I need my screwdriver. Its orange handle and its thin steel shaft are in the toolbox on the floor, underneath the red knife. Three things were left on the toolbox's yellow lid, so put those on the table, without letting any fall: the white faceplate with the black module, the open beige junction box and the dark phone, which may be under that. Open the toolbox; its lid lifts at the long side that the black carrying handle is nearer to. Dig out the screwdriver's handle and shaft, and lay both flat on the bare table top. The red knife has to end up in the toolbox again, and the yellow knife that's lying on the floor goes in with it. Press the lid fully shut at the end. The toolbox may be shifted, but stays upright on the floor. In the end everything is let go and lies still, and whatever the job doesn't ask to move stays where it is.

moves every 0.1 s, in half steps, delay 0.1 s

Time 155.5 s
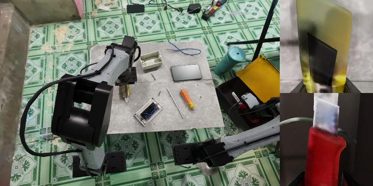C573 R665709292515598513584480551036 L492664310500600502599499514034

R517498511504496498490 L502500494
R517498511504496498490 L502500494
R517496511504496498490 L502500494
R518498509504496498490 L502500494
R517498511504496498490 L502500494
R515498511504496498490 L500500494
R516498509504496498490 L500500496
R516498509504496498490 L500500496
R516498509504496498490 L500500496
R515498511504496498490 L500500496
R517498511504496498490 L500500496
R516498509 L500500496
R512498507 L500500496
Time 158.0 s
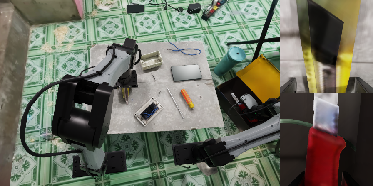C573 R669719294514598513583481552035 L492662304499600493599501513059

R518512509 L494392538522500497500
R518512509 L490380534522500499500
R512512507 L492402536522500499500
R510512504 L479410529526500499539
R512514505 L463410518526502501539
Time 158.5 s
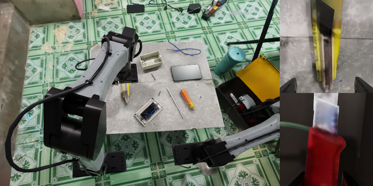C573 R670721294515598513583480552035 L492648305501600498599500512080

R514516505 L451398510528502501518
R510512504 L457416514524500503500
R508506504 L445430509526500505500
R510500506 L432438503530502507500
R510500506 L414434490534502508500
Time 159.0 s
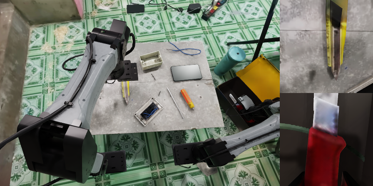C573 R670724294515598513583480552035 L484636302501600508599498512097

R510500506 L432446495528502507500
R510500504 L430458493526504509500
R510500506 L422472490528504509500
R510500504 L407470479529502511500
R510500504 L431468487526504509500
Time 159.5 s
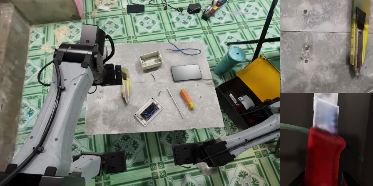C573 R670723294515598513583480552035 L469631297499596527599498513097

R508500504502498498514 L437458487524506509500
R508500504502498498512 L433454487526506509500
R508500504502498498511 L423444482530504509500
R508500504 L446450489524506507500
R506500504 L460440494518508507500
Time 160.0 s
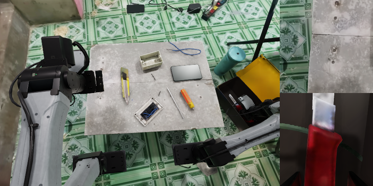C573 R671723294516598514583479552047 L457625293495592539599500513097

R506502504 L464428496516508505500
R504502502 L458404496520506505500
R504502502 L468406508524504507500
R500468502 L479382511522506507500
R494436504 L486362507516504505500
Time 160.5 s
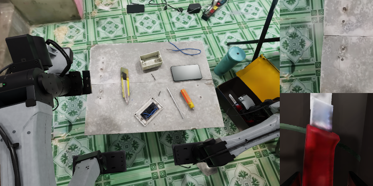C573 R671723294516598514583479552047 L453615289496591541599500511097

R488388503 L483356515516502505500
R492344510 L483376519514500505500
R503340518506500492500 L485422515512500505500
R503362518506500492500 L485452513512500505500
R487390511 L488470507508500504500
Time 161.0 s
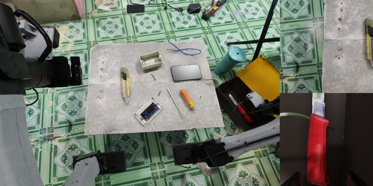C573 R670699294516598514583479552047 L452597290496590544600500510097

R480426505 L488472507508498504500
R482422507 L488474507508498504500
R480410509 L488474507508498504500
R479394511 L488474507508498504500
R487408513504500494500 L488474507508498504500
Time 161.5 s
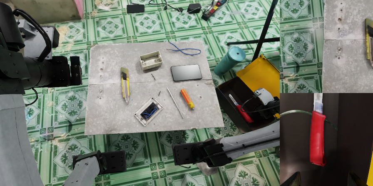C573 R667687293514598513583481553047 L452597290496590544600500510097

R483410513504502496500 L488474507508498504500
R471412511 L488474507508498504500
R469400513 L490480506506498504500
R481410515506502494500 L492488504
R473414515506504494521 L494494502
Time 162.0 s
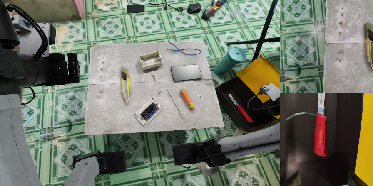C573 R663672294514598514583481553047 L451594291495588547599501510097

R459418512504504496522 L494496500
R445410513504506498510 L494498500
R453426510502506498500 L496498500
R446438507502506498500 L496496500
R432450505500508500500 L496496500
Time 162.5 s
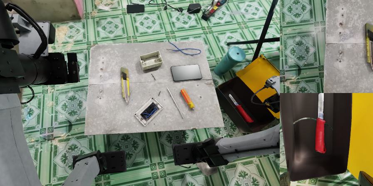C573 R656659296515598515583480551068 L451594292495588547599501510097

R418446504500508502500 L496498500
R438450503500508500500 L496498500
R436458501500510500500 L496498500
R424470500500512500500 L496498500
R408472500498512502500 L496498500
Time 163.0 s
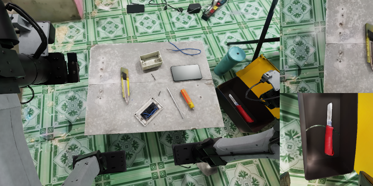C573 R640651298512598515585482550068 L451594292495588547599501510097

R428474498500510500500 L496498500
R430478499500512500500 L496498500
R422486498498512502500 L496498500
R408486498498512504500
R428486496500512502500
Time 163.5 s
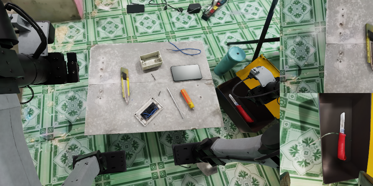C573 R626648300511598514586484548068 L451594292494588547599501510097

R430486495500514500500
R422488494500514502500
R410488496498514502500
R430488495500514502500
R432490495500516500500
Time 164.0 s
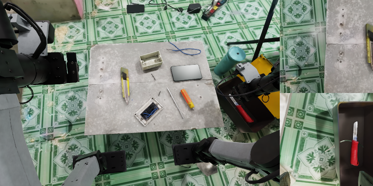C573 R610646302509598515588485546068 L451594292494588547599501510097

R424492492498516502500
R412490492498516502500
R434492493500516502500
R436492493500516502500
R428492490500516502500
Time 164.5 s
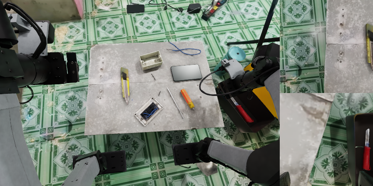C573 R595645303507599514590488542068 L451594292494588547599501510097

R416490492500516502500
R436492491500516500500
R436492491500518500500
R430492493498516500500
R420488494500516502500
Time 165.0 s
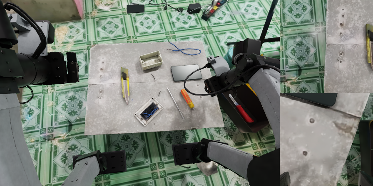C573 R578644304504599512591491540068 L451594292494588547599501510097

R442486497502516500500
R444484503504518500500
R436480507504518500500
R421478510506516500500
R441482511504516500500
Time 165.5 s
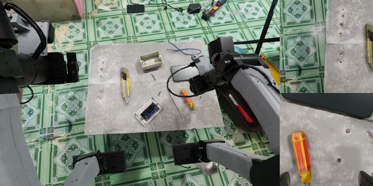C573 R562643304502599512593494537068 L451594292494588547599501510097

R443484509504518500500
R435482511502518500500
R421482512504516500500
R439484511504516500500
R441484509504516500500
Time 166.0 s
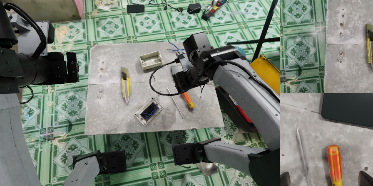C573 R549642305501599511594495533068 L451594292494588547599501510097

R435482511504516500500
R421482512504516502500
R439484509504514500500
R439484509504516500500
R431482511504514500500
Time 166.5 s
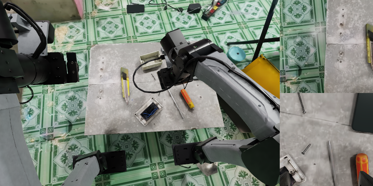C573 R534640306500599510596497528068 L451594292494588547599501510097

R419482512504514502500
R439484509504514500500
R439484509504514500500
R431482511504514502500
R417482512504512502500
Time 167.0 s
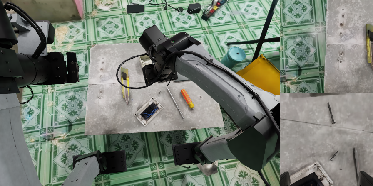C573 R518638308498599510597499524068 L451594292494588547599501510097

R438486507504512500500
R438486507504512502500
R431484509502512502500
R417484510504512502500
R434488507504510502500
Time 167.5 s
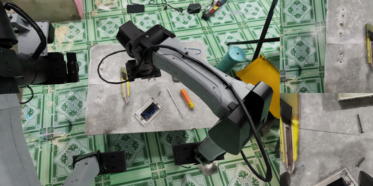C573 R505636310497599510598501521068 L451594292494588547599501510097

R438500505502512502500
R440504505502512502500
R438510505502512502500
R446510499502510500500
R466502498502508500500
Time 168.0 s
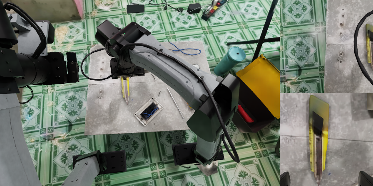C573 R492639311496599510599503517068 L451594292494588547599501510097

R484508499502506500500
R494514500
R496522498
R500528496
R504530492498502494500
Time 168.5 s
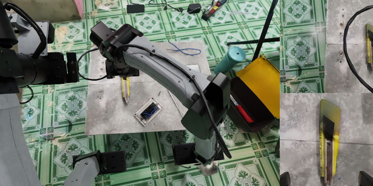C573 R489640312494599511599504515068 L451594292494588547599501510097

R504530490498502494500
R504532492
R504532492
R504526490
R506520490
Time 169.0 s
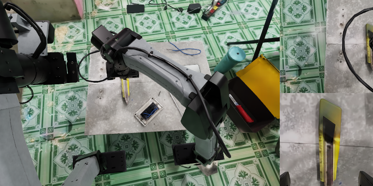C573 R490644312494599511599504515068 L451594292494588547599501510097

R504516490
R504514492
R504514492
R504514492
R504512492
R504512492
R504512492
R504512492
R504512492
R504512492
R502510494
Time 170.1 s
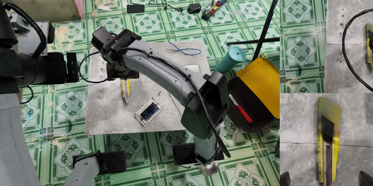C573 R490645311495599510599503515068 L451594292494588547599501510097

R502508496
R502506500
R502504500
R502502502
hold
R504502502
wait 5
